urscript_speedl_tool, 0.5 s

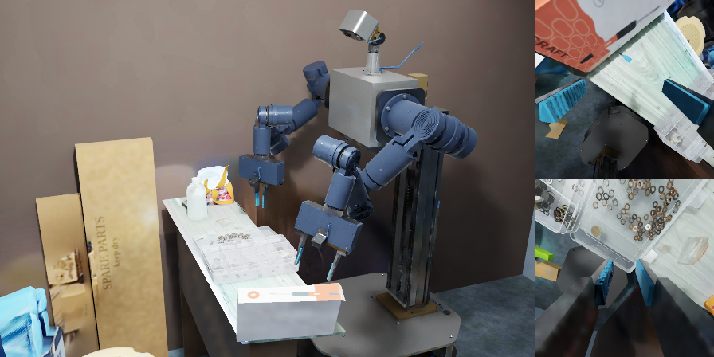R -23 736 1768, -2 100 -5, -81 2 59, 27. L 122 728 1310, -28 95 -9, -84 -20 50, 92. Camera 860, 0 34 94, 100 0 0

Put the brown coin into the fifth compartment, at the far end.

speedl(in_tool([-0.101, 0.143, -0.146, -0.03, -0.08, 0.01]), a=5) # right
rq_move(181) # right
speedl(in_tool([0.000, 0.000, 0.000, 0.00, 0.00, 0.00]), a=5) # left
rq_move(1) # left
